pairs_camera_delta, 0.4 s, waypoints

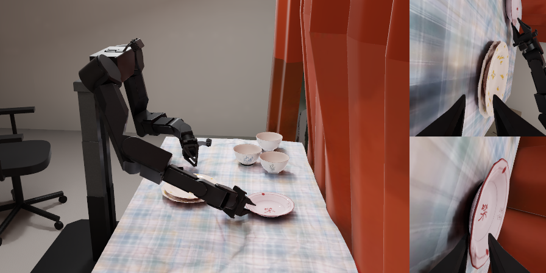R 168 256 1565, 76 33 56, 44 -90 -7, 25. L -43 110 1885, 28 75 -59, 6 -63 -77, 34. Camera 813, 0 -94 -34

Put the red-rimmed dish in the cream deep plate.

R: position x=-3 y=+6 z=+1 rotation rx=-0.5 ry=-0.3 rz=+0.6 grip=-25 | L: position x=+95 y=-61 z=+62 rotation rx=+15.7 ry=+6.4 rz=-11.7 grip=-1
